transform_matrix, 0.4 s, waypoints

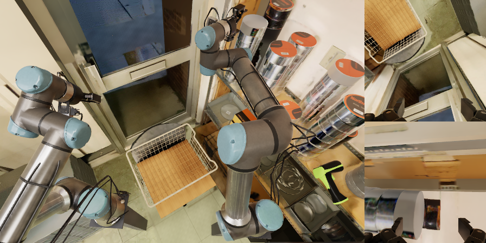R 770 -226 476, 78 -60 -17, 13 -11 99, 87. L 369 427 314, 47 1 -88, -3 100 0, 88. Camera -119 11 966, 54 1 -84, 6 -100 2
right matrix: 0.608 0.133 0.783 0.770 0.794 -0.109 -0.598 -0.226 0.006 0.985 -0.172 0.476; gripper: 0.087
left matrix: -0.884 -0.026 0.467 0.369 -0.023 1.000 0.014 0.427 -0.468 0.001 -0.884 0.314; gripper: 0.088

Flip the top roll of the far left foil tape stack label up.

right matrix: 0.610 0.134 0.781 0.881 0.792 -0.107 -0.601 -0.240 0.003 0.985 -0.172 0.461
